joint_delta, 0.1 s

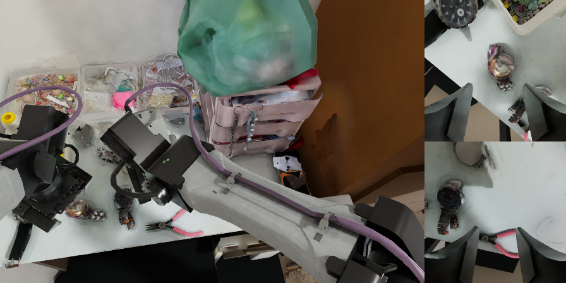R joints 43 98 71 -36 13 25, 294 14 93, 47 13 -87, 26 -97 0, 48. L joints -10 90 60 -51 -16 -60, 281 200 70, 19 25 -95, 79 -62 0, 66. Camera 72 -11 673, 46 -14 -88, -16 -98 8

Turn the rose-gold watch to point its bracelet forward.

R500500498507496499499 L494511502510485474499
